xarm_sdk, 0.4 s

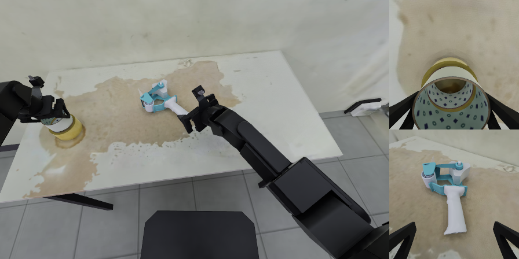R 586 44 104, 63 62 -47, 70 -71 0, 100. L 560 529 86, 20 1 -98, 19 -98 3, 80. Base. Camera 218 26 604, 50 1 -87, 1 -100 0
right.set_servo_cartesian([586.0, 44.4, 103.8, -179.7, -61.9, 44.2])
right.set_gripper_position(846)
left.set_servo_cartesian([560.0, 529.3, 86.3, 178.3, -11.7, 11.1])
left.set_gripper_position(679)
base.move(0.0, 0.0, 0.0)

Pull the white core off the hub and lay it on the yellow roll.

right.set_servo_cartesian([586.0, 44.6, 104.0, -179.8, -62.0, 44.5])
right.set_gripper_position(850)
left.set_servo_cartesian([561.5, 529.9, 87.2, 178.3, -12.0, 11.1])
left.set_gripper_position(335)
